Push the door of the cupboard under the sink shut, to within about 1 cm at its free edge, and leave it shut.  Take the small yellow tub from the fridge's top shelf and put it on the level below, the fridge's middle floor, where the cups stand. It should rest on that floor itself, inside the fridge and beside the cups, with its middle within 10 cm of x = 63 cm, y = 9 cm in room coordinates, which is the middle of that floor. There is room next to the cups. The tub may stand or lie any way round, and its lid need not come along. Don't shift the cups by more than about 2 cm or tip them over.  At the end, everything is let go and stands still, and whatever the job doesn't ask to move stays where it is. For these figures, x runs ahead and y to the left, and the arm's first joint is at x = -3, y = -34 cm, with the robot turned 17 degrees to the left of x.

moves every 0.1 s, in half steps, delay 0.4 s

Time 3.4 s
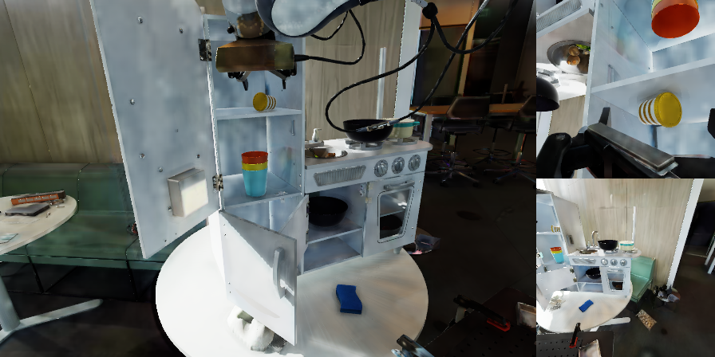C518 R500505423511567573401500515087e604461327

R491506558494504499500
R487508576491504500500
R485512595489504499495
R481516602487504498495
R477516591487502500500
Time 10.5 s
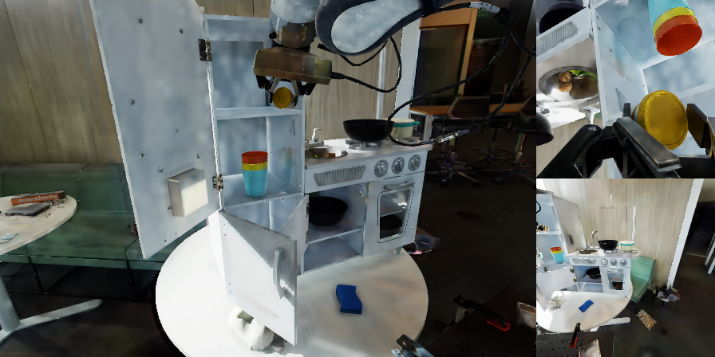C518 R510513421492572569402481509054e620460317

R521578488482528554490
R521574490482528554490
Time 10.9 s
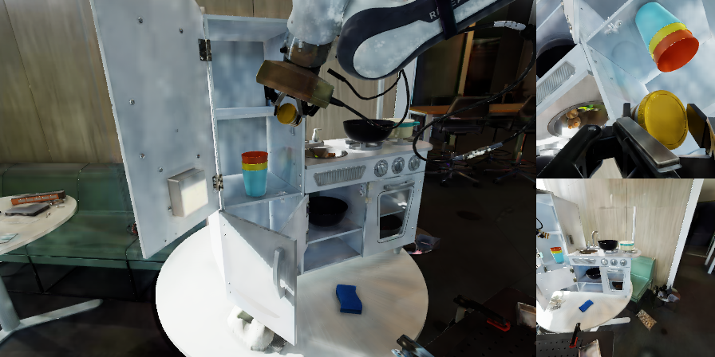C518 R512523419484574566411460523054e623460315

R512580512487524540490
R503584521489520530490
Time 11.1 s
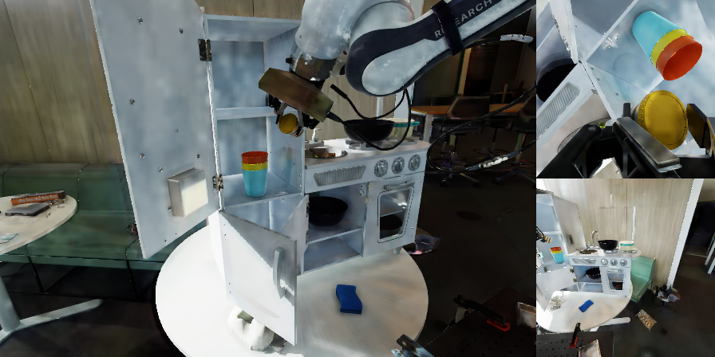C518 R513529419479574564418451530054e624460315

R497582525491516522490
R491562518492510516490
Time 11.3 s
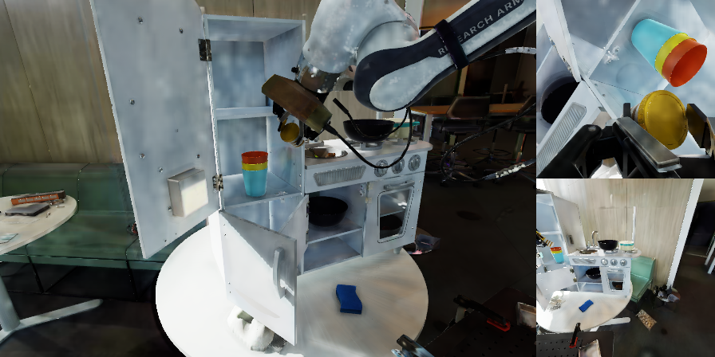C518 R514534419475574563427443537054e624460314

R487552518493508514490
R485540517493508514490
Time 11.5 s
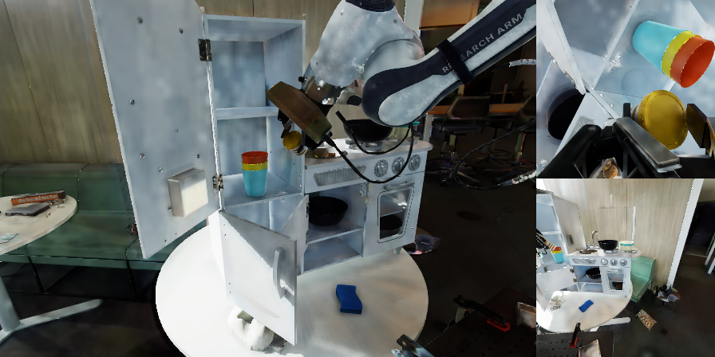C518 R515539420472573562434438543054e622460315

R485534517496508513490
R482528518496506513490
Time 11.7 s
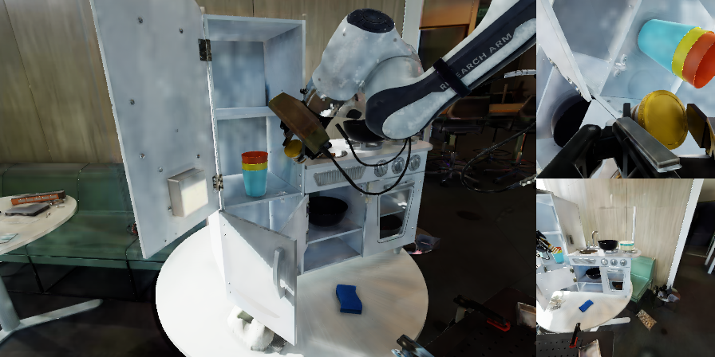C518 R516545423471573562438436546054e619460317

R482524518497504512490
R483522516497504512490
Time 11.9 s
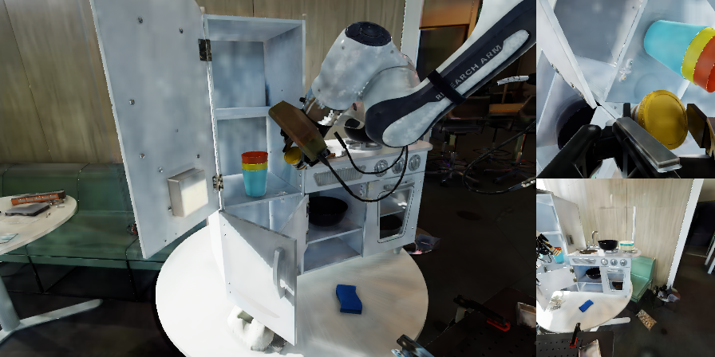C518 R515549424471573562440436548054e617460319

R482518514495504511490
R482518514495504511490
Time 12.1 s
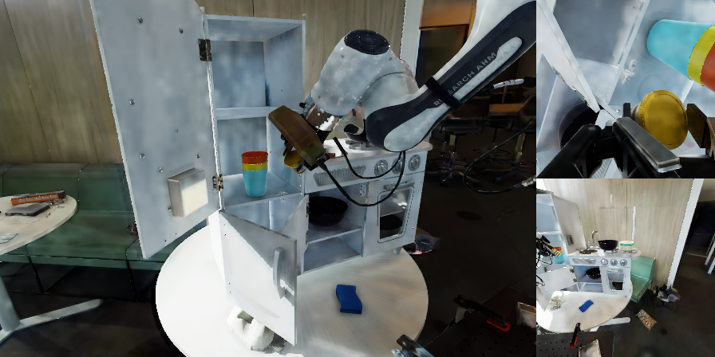C518 R515551425471573562442435549054e615460320

R483516512496504509490
R484514510497502510490
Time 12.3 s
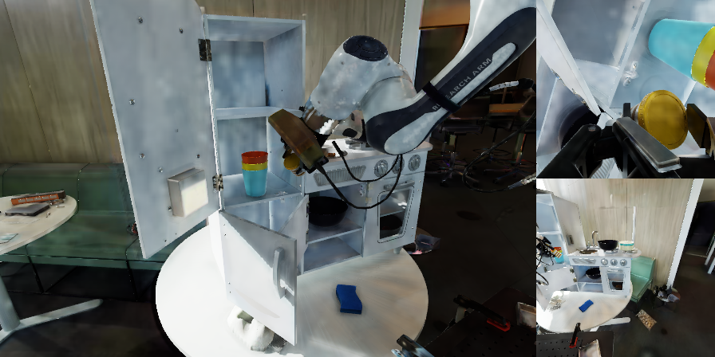C518 R515553426471573562443435550053e614460322

R486510506497502510490
R485506504497502510490
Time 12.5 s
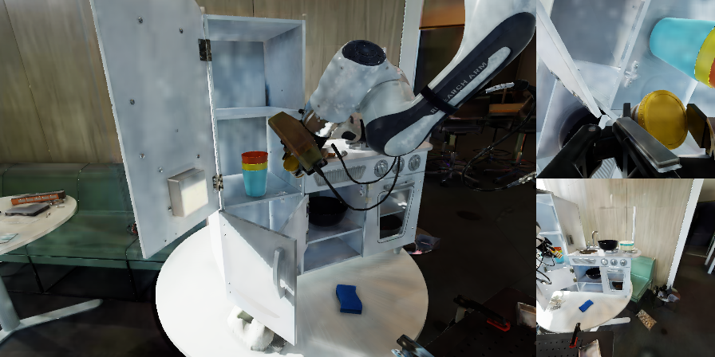C518 R515555427471573562444435551053e613460323

R486502502496502507490
R487500500496500507490
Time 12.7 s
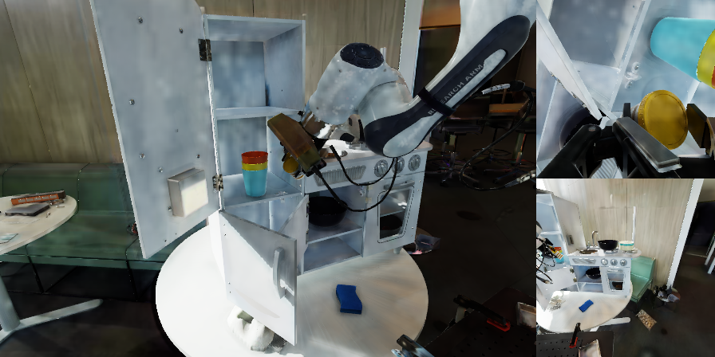C518 R515556428471573562444435551053e612460325

R487500498496500507490
R489500499496500507490
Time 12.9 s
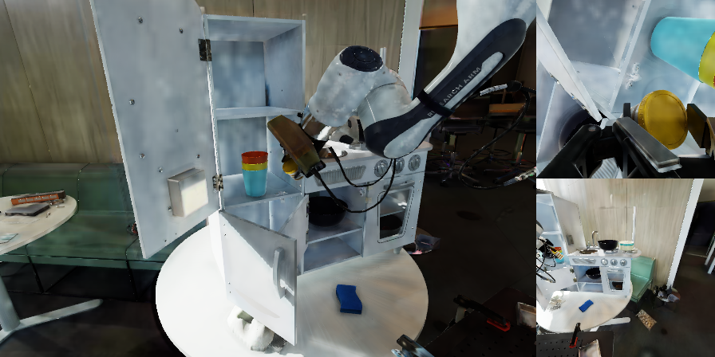C518 R515557428471573562445434552053e611460325

R491502500496502507490
R493502501
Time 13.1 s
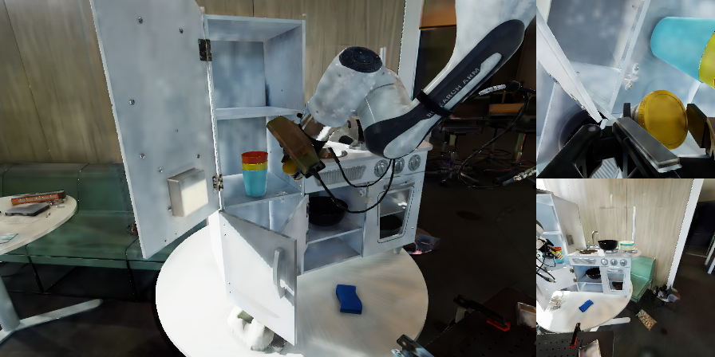C518 R514557428471573562445434552053e611460326

R496502500
hold
